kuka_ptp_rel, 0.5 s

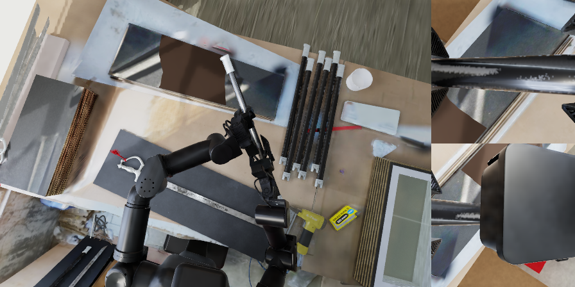R joints -27 -25 24 -125 -2 60 18, 603 -85 235, 84 40 -36, 53 -75 40, 47. L joints 84 171 89 -60 -28 9 -67, 710 10 259, 63 3 -78, -53 75 -40, 31. Camera 417 52 1190, 11 4 -99, 31 -95 0

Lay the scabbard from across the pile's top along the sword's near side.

R: PTP_REL {A1 -1.11, A2 -0.15, A3 -0.91, A4 -6.68, A5 -0.36, A6 8.17, A7 0.79}
R: GRIP(48.0)
L: PTP_REL {A1 0.09, A2 -0.09, A3 0.01, A4 -0.09, A5 -0.07, A6 0.00, A7 0.03}
L: GRIP(0.0)
